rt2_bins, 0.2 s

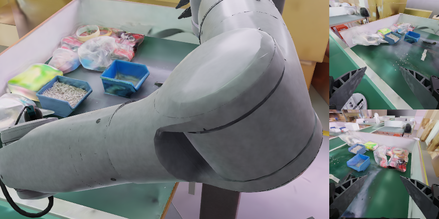R 243 -401 171, 75 31 -59, 38 -93 -2, 82. L 314 289 151, 50 -60 -63, -76 -66 2, 83. Camera -86 739 678, 25 -75 -61, -95 -32 0

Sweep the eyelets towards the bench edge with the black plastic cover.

0 128 128 128 128 128 128 2 137 94 120 133 133 95 0
